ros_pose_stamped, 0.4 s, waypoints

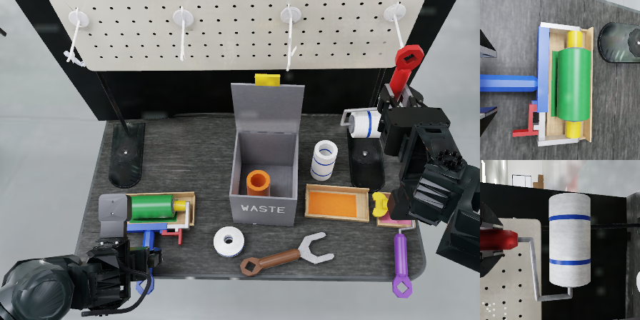R 585 -222 335, 96 0 -29, 0 100 1, 22. L 409 247 62, 45 2 -89, 3 -100 0, 56. Camera 145 -1 865, 52 5 -85, 1 -100 -5
right_pose: {position: {x: 0.5854, y: -0.2219, z: 0.3354}, orientation: {x: 0.002, y: 0.803, z: 0.003, w: 0.596}}
right_gripper: {position: 0.0220}
left_pose: {position: {x: 0.4090, y: 0.2469, z: 0.0616}, orientation: {x: -0.973, y: -0.015, z: -0.232, w: 0.005}}
left_gripper: {position: 0.0557}

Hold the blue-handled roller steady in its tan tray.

right_pose: {position: {x: 0.6314, y: -0.2195, z: 0.3266}, orientation: {x: 0.004, y: 0.804, z: 0.003, w: 0.595}}
right_gripper: {position: 0.0000}
left_pose: {position: {x: 0.4205, y: 0.2464, z: 0.0345}, orientation: {x: -0.972, y: -0.011, z: -0.236, w: 0.002}}
left_gripper: {position: 0.0554}
